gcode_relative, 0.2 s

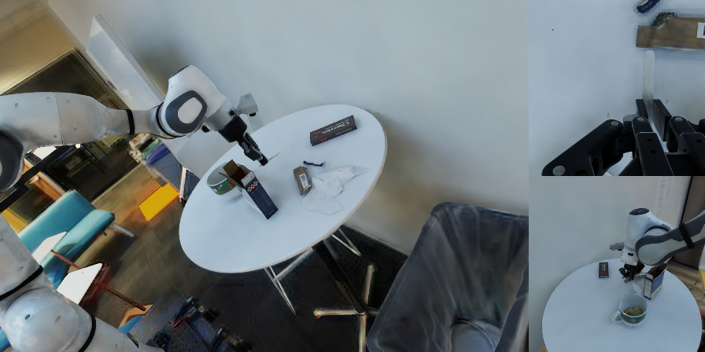R 640 -37 88, 12 -11 -99, -59 -81 2, 9. Camera 243 -757 516, 39 77 -50, 60 -63 -49

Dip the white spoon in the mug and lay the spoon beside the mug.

G91 G1 X2.0 Y0.1 Z-18.4 A1.8 B1.6 C0.7 S0.1
